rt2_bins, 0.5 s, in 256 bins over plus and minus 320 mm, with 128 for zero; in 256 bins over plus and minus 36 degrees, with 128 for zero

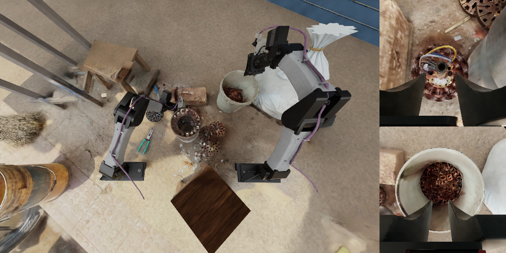R 564 -330 338, 54 8 -84, 14 -99 0, 30. L 413 55 89, -1 -89 -45, -100 2 -1, 53. Camera 97 12 884, 24 0 -97, 1 -100 0

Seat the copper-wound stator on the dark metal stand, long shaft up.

0 128 128 128 128 128 128 166 128 121 127 128 128 128 102
